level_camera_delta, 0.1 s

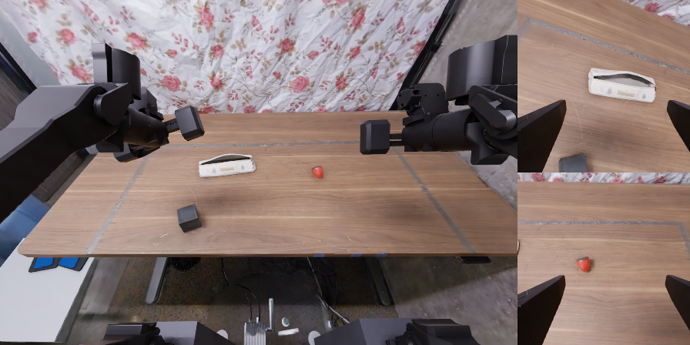R 282 273 355, -1 66 75, 100 -1 3, 86. L -210 292 387, 3 71 70, 95 -24 20, 85. Camera 545, -1 73 69, 100 1 0

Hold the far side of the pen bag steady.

L506517525495486480500
